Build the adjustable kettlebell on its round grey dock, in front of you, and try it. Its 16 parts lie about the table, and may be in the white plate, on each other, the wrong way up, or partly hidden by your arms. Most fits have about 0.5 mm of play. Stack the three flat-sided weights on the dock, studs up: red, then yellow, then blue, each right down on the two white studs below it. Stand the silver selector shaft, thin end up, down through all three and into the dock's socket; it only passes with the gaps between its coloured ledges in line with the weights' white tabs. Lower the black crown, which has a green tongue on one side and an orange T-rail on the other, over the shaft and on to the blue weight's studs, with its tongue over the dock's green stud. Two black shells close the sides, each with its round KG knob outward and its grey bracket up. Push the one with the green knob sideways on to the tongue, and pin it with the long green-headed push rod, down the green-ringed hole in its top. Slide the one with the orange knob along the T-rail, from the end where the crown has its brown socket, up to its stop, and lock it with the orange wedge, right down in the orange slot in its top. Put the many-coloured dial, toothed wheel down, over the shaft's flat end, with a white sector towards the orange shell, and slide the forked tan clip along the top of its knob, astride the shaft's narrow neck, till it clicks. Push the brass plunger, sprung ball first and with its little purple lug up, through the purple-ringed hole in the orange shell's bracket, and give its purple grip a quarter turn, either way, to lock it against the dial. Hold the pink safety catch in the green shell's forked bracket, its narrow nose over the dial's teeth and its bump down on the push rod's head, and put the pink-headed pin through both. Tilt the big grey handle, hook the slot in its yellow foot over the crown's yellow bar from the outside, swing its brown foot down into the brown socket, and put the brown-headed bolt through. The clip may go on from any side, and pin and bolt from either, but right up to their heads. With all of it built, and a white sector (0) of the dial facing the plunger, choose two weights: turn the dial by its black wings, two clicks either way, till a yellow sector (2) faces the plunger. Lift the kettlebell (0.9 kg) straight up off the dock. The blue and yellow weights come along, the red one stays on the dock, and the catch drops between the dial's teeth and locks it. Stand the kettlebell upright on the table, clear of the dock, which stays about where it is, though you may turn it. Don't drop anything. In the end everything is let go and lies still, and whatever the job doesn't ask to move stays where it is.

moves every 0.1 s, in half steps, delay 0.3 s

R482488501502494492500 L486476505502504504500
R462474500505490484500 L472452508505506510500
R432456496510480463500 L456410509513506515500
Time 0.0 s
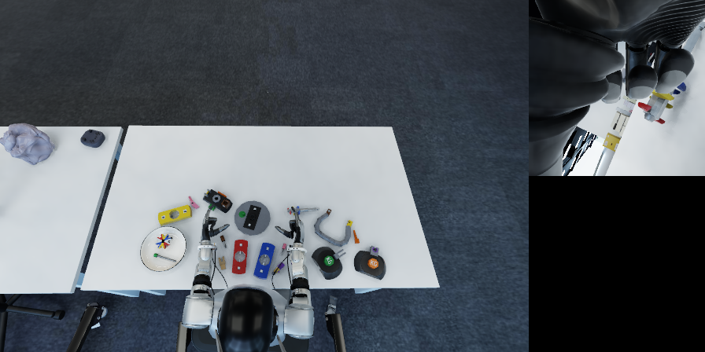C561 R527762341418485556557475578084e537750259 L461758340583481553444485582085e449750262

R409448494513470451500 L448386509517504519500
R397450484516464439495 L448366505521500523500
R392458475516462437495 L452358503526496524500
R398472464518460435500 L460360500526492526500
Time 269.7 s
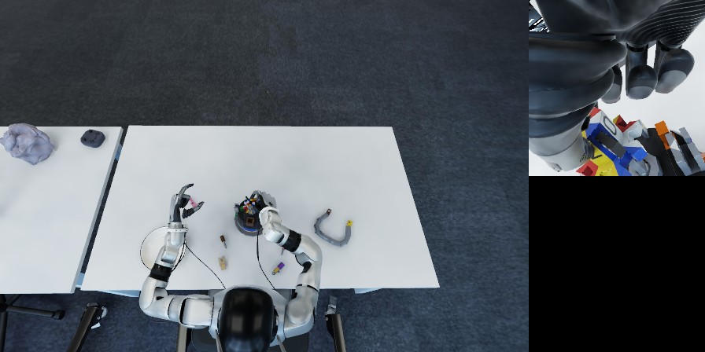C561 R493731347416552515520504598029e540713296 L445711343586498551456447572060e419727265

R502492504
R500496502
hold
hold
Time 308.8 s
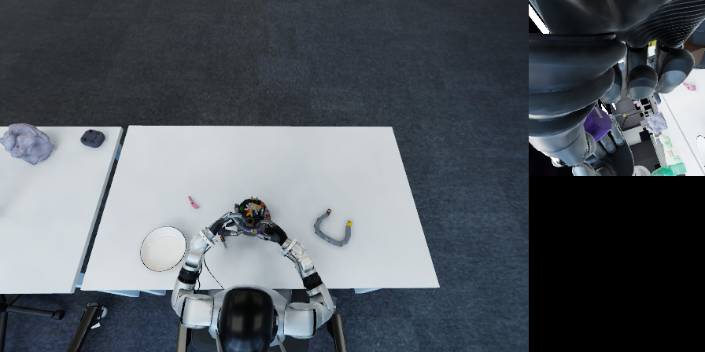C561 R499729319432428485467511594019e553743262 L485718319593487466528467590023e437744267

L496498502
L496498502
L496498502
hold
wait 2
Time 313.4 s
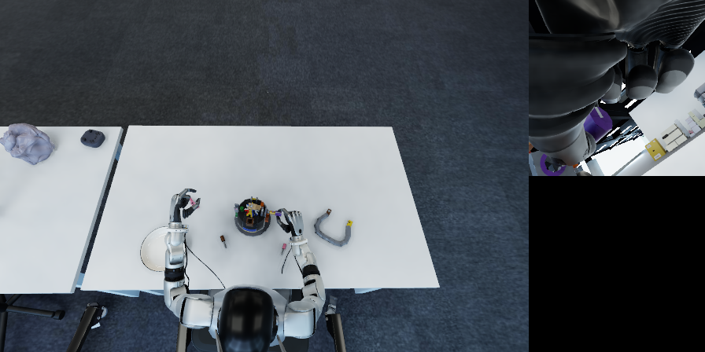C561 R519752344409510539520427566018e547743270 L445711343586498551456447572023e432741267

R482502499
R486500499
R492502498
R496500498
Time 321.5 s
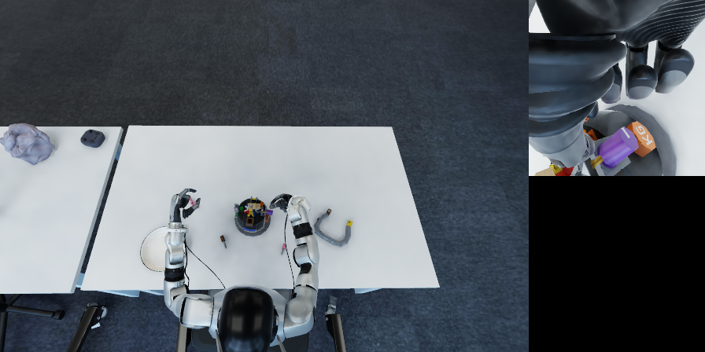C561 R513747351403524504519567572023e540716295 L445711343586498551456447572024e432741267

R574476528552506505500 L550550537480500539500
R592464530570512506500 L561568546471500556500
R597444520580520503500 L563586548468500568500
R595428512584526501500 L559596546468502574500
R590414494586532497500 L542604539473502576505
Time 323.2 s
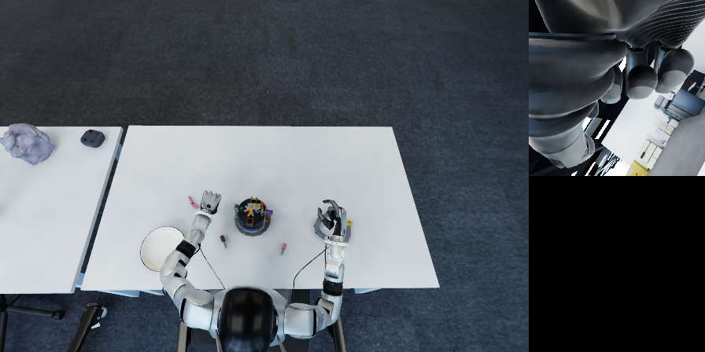C561 R555712337418483555555448565023e557741257 L451761357496596527538476589026e430728285

R508502498 L426520505500510562500
R506502498 L447524511500504540500
R504502498 L463532516501502520500
L477520513502498508500
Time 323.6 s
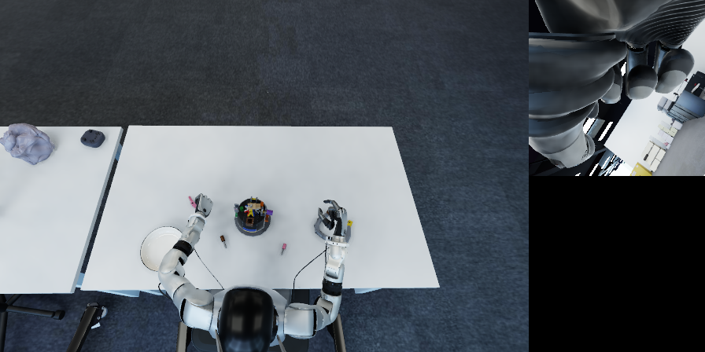C561 R555712336418483555555446564023e556742258 L437769357458587527551498586026e430726286

L476502507502496506500
L486490507
L490490507
L490490507
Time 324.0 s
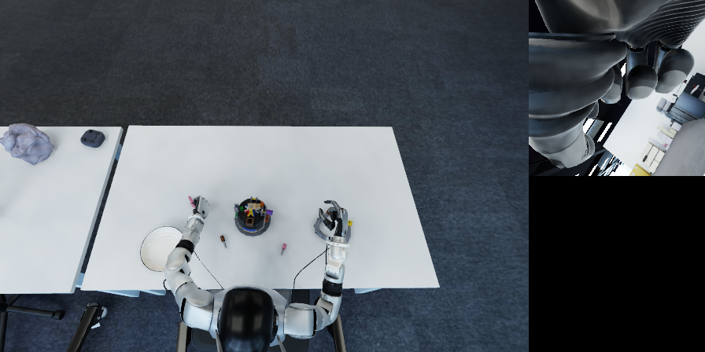C561 R556712336419483556555446564023e556742257 L433774358449582528553504585026e434728288

L492490506
L492492506
L496494504
L496496502
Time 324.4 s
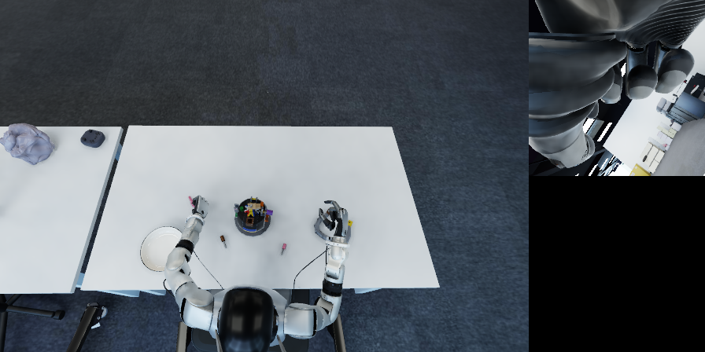C561 R556712336419483556555446564023e556742257 L432774358449581528552504585026e434728288

hold
hold
L500506502
L500514504
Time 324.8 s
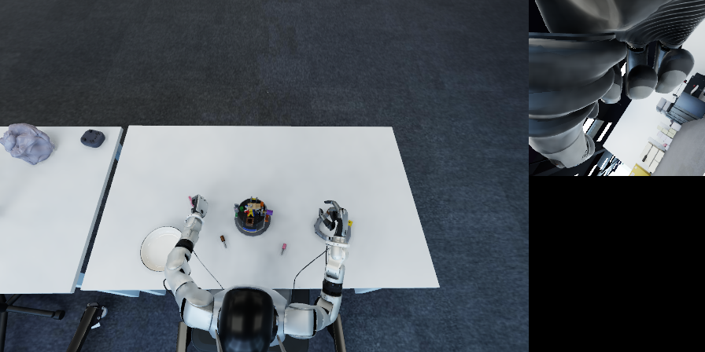C561 R556712336419483556555446564023e556742257 L431773359448580528552504585026e434728288

L496518506
L494518504
L494518502
L494518500
L496516500498502502491
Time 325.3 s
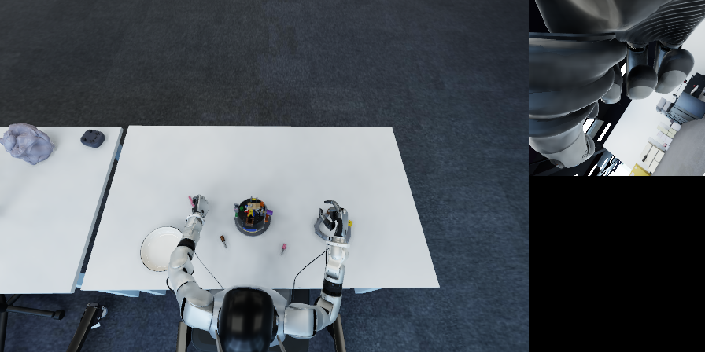C561 R556712336419483556555446564023e557742257 L431775360448580529552503585026e437729290

L496514500498502502491
L496512498498500500478
L498508498498500500480
L498506498498500500487
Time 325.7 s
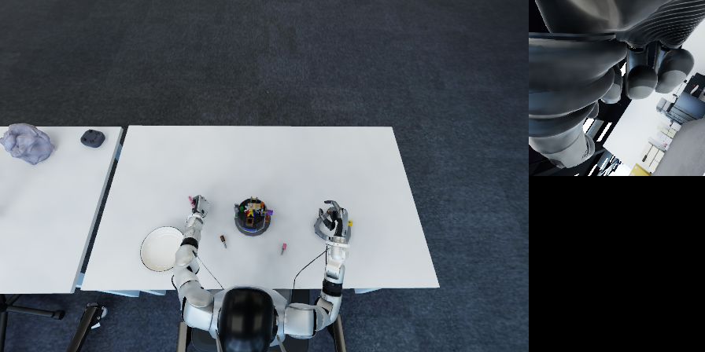C561 R556712336419483556555446564024e557742257 L431777360448580529552503585025e441730291

L502504498498500500487
L502504496498500500487
L504496496
L502486494
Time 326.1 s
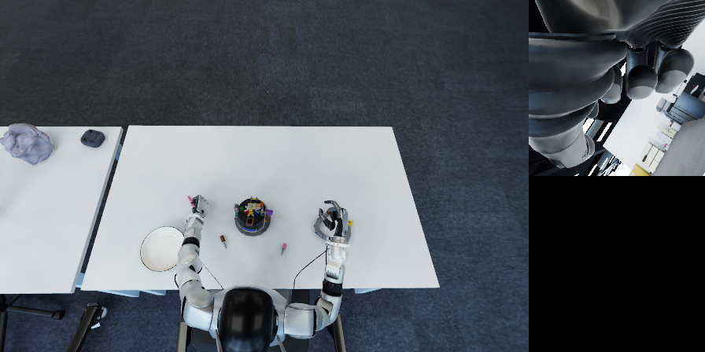C561 R556712336419483556555446564024e557742257 L431778361448580529552503585017e443730292

L505470490
L513460485
L517472489
L518488495
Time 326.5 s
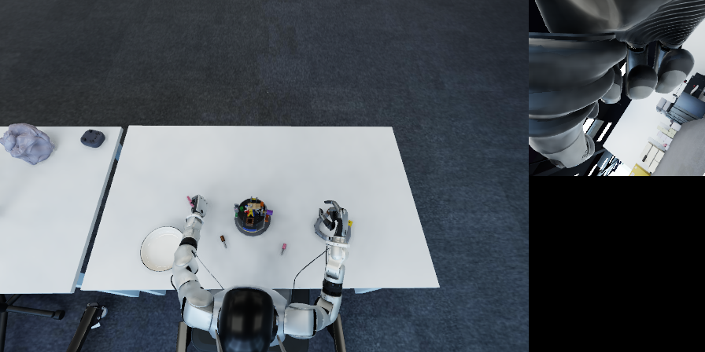C561 R556712336419483556555446564024e557742257 L430776360447580528552504585017e439729291

L508500500
hold
L496500498
hold
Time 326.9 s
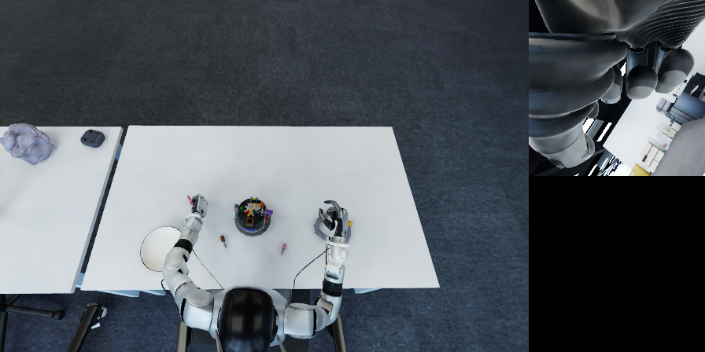C561 R556712336419483556555446564024e557742257 L432772358447580529554505584017e433727288

hold
hold
hold
hold
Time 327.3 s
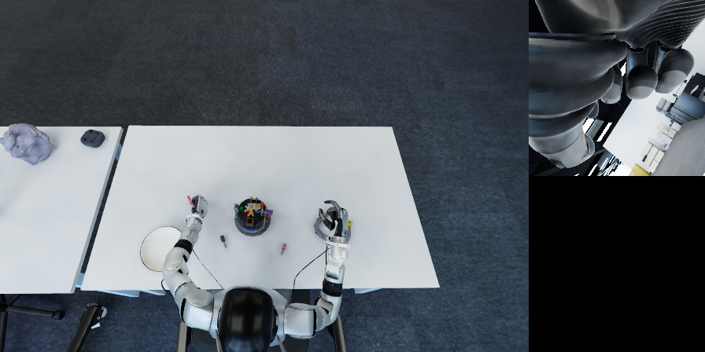C561 R556712336419483556555446564024e557742257 L432772358447580529553505585017e433727288

hold
L517494491497500486490
L535486482494502474490
R484502497494492494500 L566472466491508452490
R468504494487482489500 L591462456488512437490
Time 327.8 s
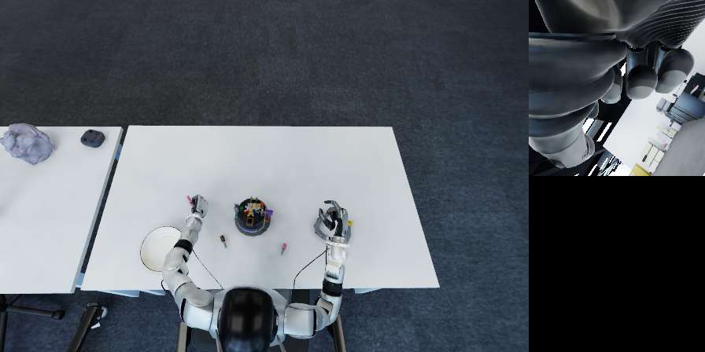C561 R556712336419483556555446564024e557742257 L431772358448580529553504585017e432727287

R437510488479466479500 L603450446487520427490
R415514483472452474500 L607440441491526422490
R396516478468444470500 L600432434493530422490
R388518475468442470500 L598428432495534422490
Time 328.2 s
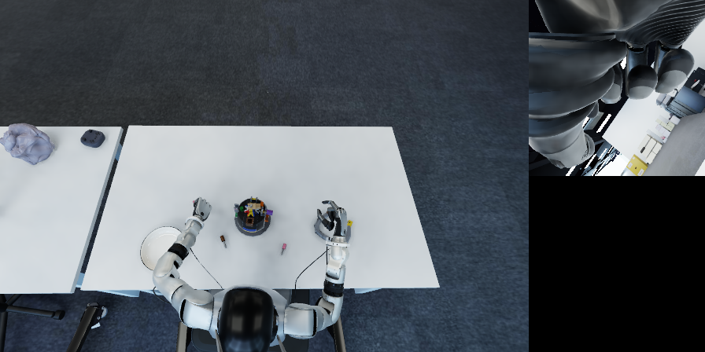C561 R552712335415491551548447570024e558740257 L440767351472593524554495584017e426724282

R382524469466440468500 L592424426495538422490
R382528467466440468500 L587424421497540424490
R382534463466440466496 L581424411497540424490
R384538463466440468500 L578424405499542426490
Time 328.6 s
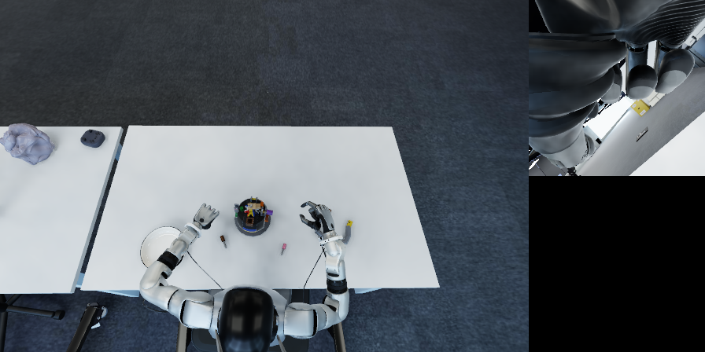C561 R535714332403515520512455589024e563734261 L454757339518597519560474576017e419721274

R387544461466440466500 L574428397500544428490
R393548460466440468500 L571432389500544430490
R403554460466442468500 L560444396500540438490
R411554461468444468500 L550452405501536446490
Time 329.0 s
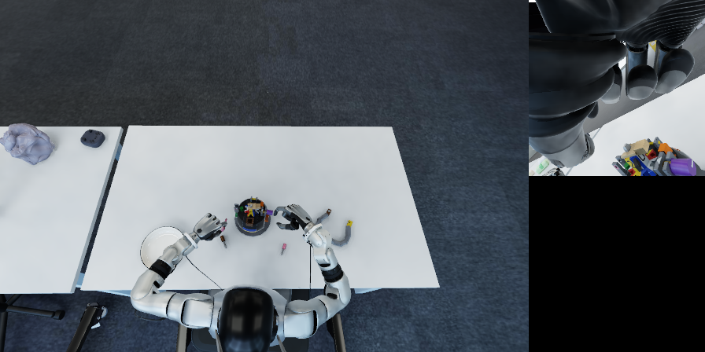C561 R513718326409536479469473591024e563728271 L466746324560580508558450564017e416718267

R430552468474450472500 L538466426504526462490
R446548473478456475500 L530478436502520474490e503520478
R469548480487474487500 L520488461501512486490
R479546483494490494500 L511492481502506492490
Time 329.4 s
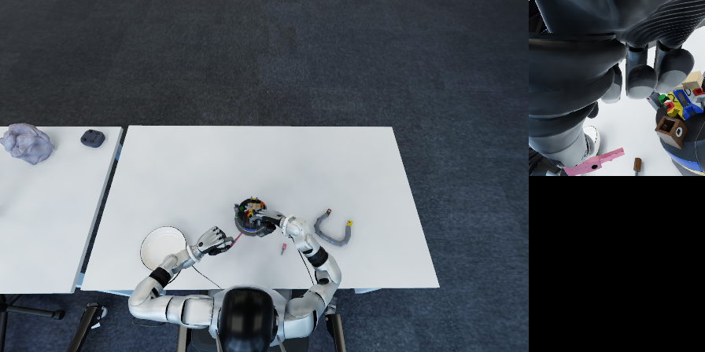C561 R494726318432543441434499575024e556724283 L475738308584553492549430553017e415719262

R490528493 L504496492
R492506498 L502498494
R496496504 L502498494
R496494504 L502500494
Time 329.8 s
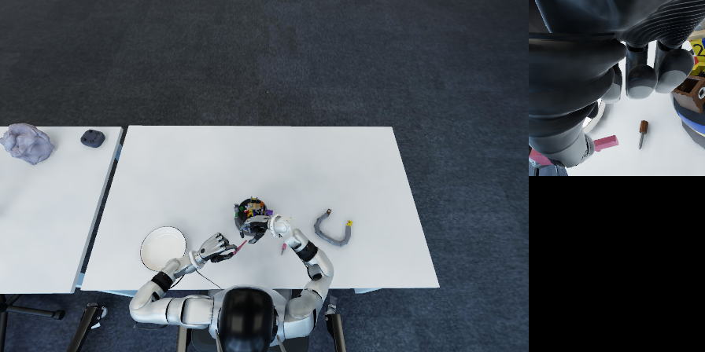C561 R489735314445542428424511564024e551725287 L478736302588547488546426549017e416721260

R496494504 L502500496
R496494504
R496494504
R498496504
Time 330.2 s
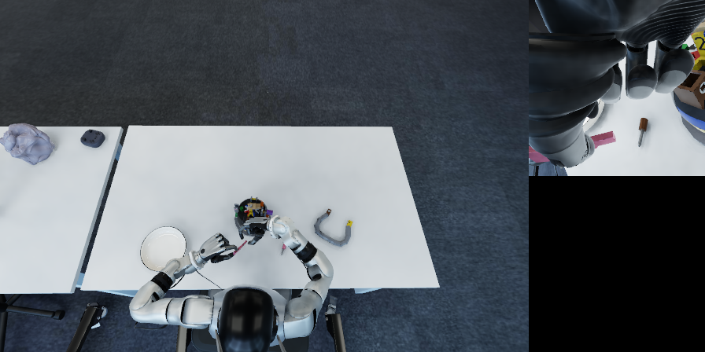C561 R488736313446542428424511564024e551726286 L478736302588546487546426549017e416721260

R498496502
hold
hold
hold
